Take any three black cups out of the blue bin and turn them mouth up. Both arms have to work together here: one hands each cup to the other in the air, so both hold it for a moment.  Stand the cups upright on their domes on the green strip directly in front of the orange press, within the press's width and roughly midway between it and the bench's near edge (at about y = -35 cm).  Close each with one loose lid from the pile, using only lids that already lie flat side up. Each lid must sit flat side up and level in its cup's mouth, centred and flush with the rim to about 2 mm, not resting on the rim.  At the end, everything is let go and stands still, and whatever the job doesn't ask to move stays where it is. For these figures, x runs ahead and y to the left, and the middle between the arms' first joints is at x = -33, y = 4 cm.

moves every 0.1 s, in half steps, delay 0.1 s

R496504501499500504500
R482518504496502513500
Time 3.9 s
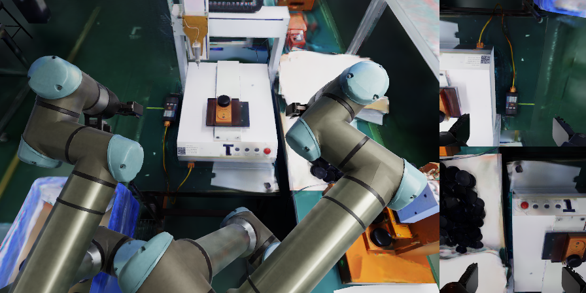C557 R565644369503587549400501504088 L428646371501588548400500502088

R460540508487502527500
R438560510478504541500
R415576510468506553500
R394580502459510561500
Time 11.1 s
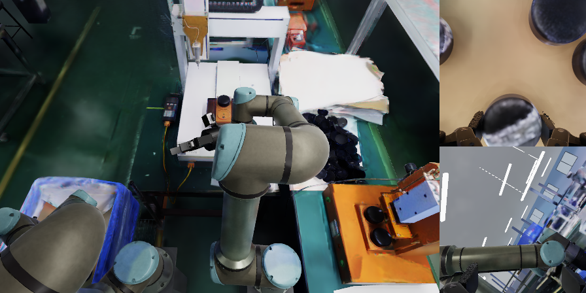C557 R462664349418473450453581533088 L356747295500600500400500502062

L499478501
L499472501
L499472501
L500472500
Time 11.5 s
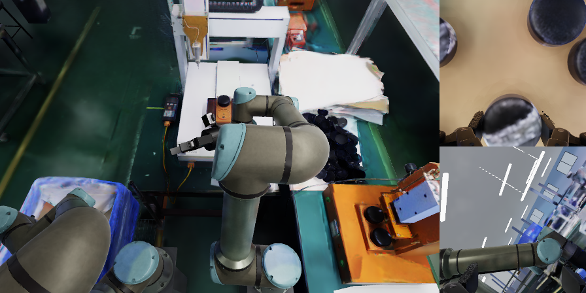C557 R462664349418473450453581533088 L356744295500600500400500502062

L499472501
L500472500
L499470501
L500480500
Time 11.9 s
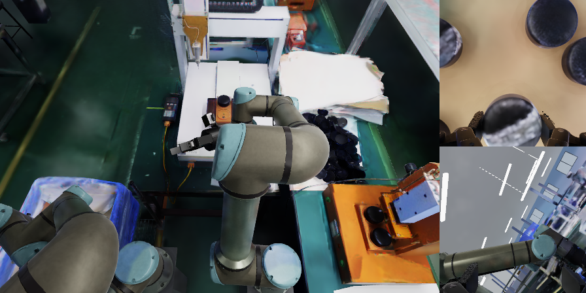C557 R462664349418473450453581533088 L356739295500600500400500502062

L499490501
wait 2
L501498510503502500490
L511490540511508500490
L522474584525516501490
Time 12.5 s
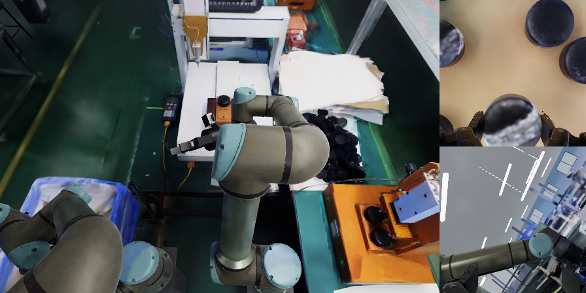C557 R462664349418473450453581533088 L356737297500600501400500503062

L543456628537526501490
L565438660548536501490
L594418682557546498490
L625396688565554496490
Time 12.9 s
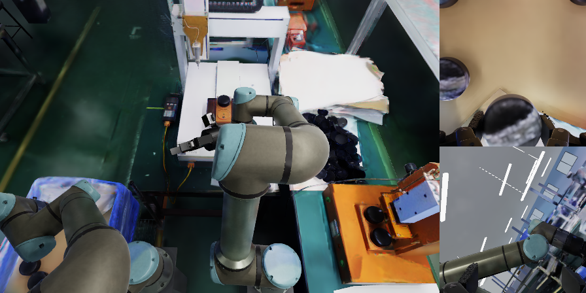C557 R462664349418473450453581533088 L365728320502597524402497520062

L658374681568562493490
L686354659571568490490
L710340626571572487490
L723334585570574486490
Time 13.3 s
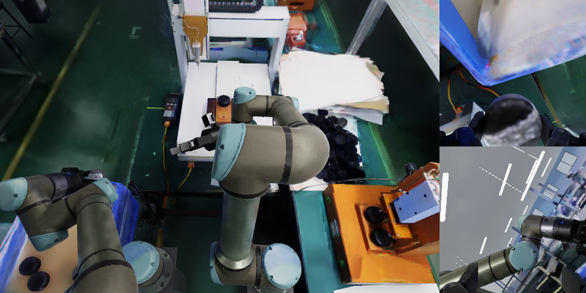C557 R462664349418473450453581533088 L393705351523578558416486552062

L727336540567576486490
L716344497563574484490
L695360463556570483490
L665380441547562485490
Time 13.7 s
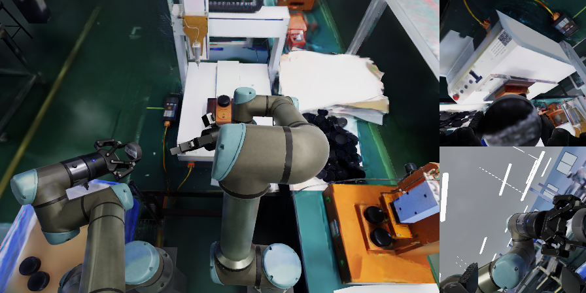C557 R462664349418473450453581533088 L433676358559547565444465575062

L630404433538552488490
L593430438530540491490
L556458457519526493490
L524482479509512497490
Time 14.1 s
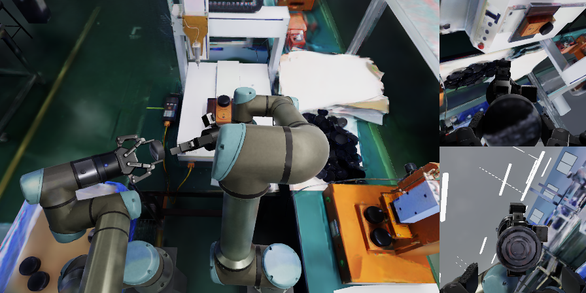C557 R462664349418473450453581533088 L455659347580528552466450580062

L506496494
hold
hold
hold
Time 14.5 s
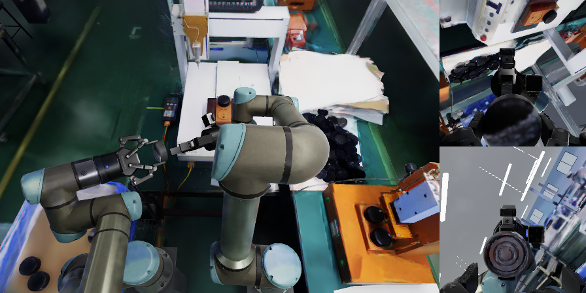C557 R462664349418473450453581533088 L457658346582526550468449580062

R494496497 L504508504
R489492494 L510516510
R485488493 L514522514
R486488491 L517520514
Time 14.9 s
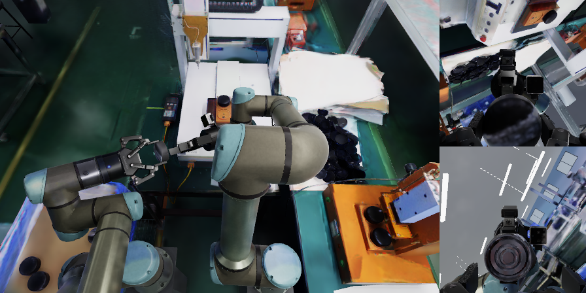C557 R461663348418473450453582533088 L458659347582526550468449579062

R486488491 L518514513
R487488490 L518512513
R490490493 L513508510
R496494496 L508506506
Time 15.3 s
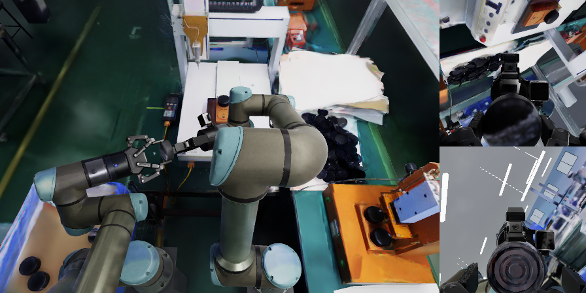C557 R459662347418473450453582533088 L461661349582526550468449580062

L507504504
L506504503
L501502501
hold
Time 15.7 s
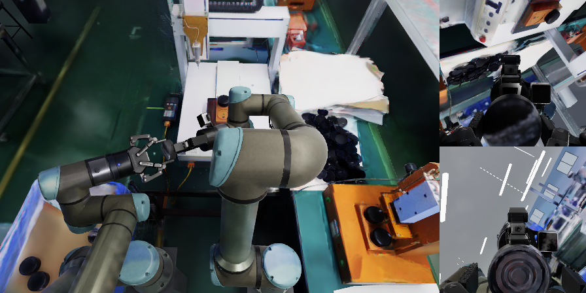C557 R459661347418473450453582533088 L462662350582526550468449580062

hold
R500500500500500500460
R500500500499500499460
R500500500499500499460
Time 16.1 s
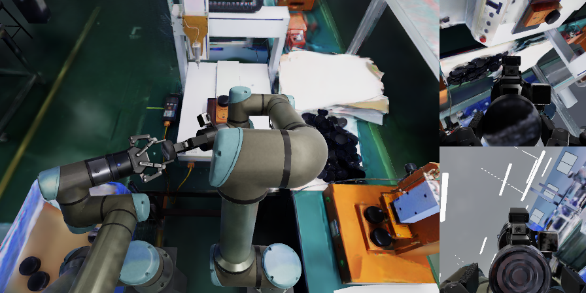C557 R459661347418473450453582533079 L462662350582526550468449580062

R500500500500500500460
R500500500500500500460
R500500500500500500460
R500500500500500500460
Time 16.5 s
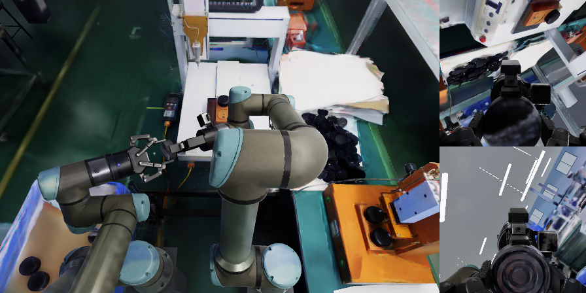C557 R458661347418473450453582533062 L462662350582526550468449580062

hold
hold
hold
hold
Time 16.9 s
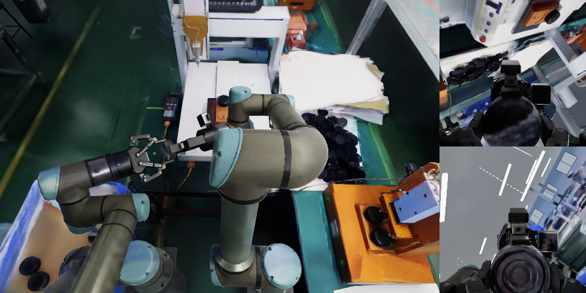C557 R458661347418473450453582533062 L462662350582526550468449580062

L500502500500500500525
L500500500500500500526
L499500499500500500525
L499498499500500500520
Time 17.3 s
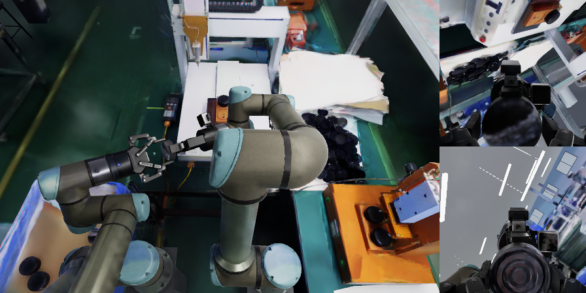C557 R458661347418473450453582533062 L462662350582526550468449580074

R503494503 L492492494500500500507
R504488504 L486486491
R507484504 L479482487
R506482503 L480482488
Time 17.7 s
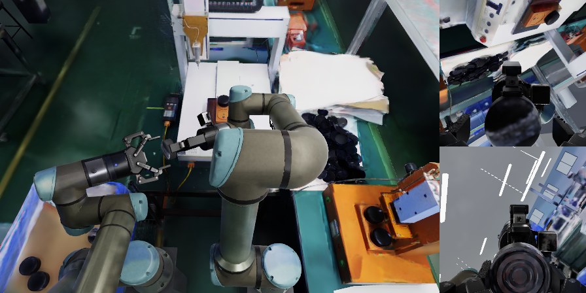C557 R459660347418473450453582533062 L460661349582527550468449580087

R507482504 L480482488
R507482504 L480480488
R506488503 L487486490
R503494500 L496492496
